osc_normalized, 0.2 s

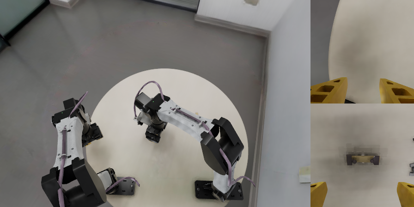R 238 37 72, -2 -4 -100, 93 -36 -1, 77. L 178 323 85, -1 -1 -100, 51 -86 0, 34. Camera -22 43 835, 46 2 -89, 4 -100 0

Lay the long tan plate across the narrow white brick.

[-0.002, -0.002, -0.005, -0.001, 0.003, 0.000, -0.66, 0.000, 0.000, 0.000, 0.000, 0.000, 0.000, 0.27]
